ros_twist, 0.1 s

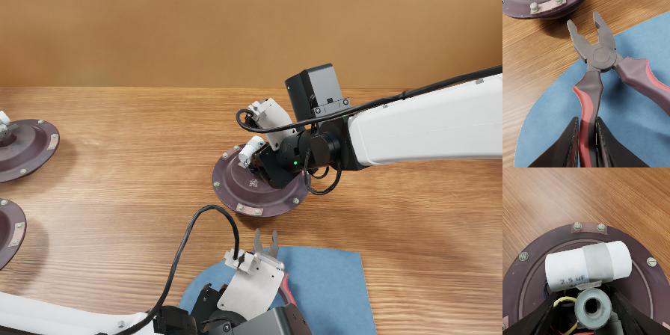R 415 -3 87, 47 51 -72, 75 -66 2, 39. L 193 24 41, 73 -10 -68, -34 -91 -23, 15. Camera 1 -1 531, 67 3 -74, 3 -100 -1

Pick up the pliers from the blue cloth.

right_twist: {linear: {x: 0.000, y: 0.000, z: 0.000}, angular: {x: 0.00, y: 0.00, z: 0.00}}
right_gripper: {position: 0.031}
left_twist: {linear: {x: -0.001, y: -0.003, z: 0.004}, angular: {x: 0.00, y: 0.00, z: 0.00}}
left_gripper: {position: 0.000}
